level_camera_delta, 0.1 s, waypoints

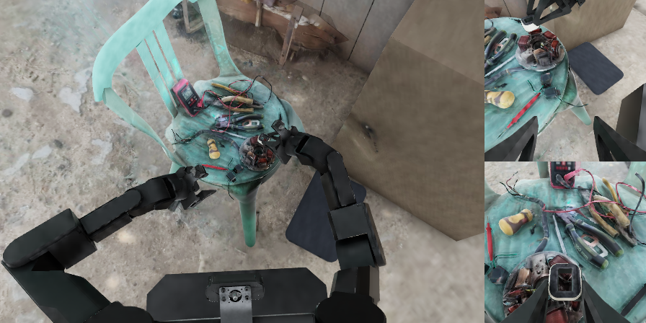R 86 1095 494, -69 56 46, 55 1 83, 30. L -91 1048 336, 71 61 35, 44 1 -90, 52. Camera 1180, 0 93 36, 100 -1 0

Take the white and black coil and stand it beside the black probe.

R514501533501515500489 L501500500500501500501
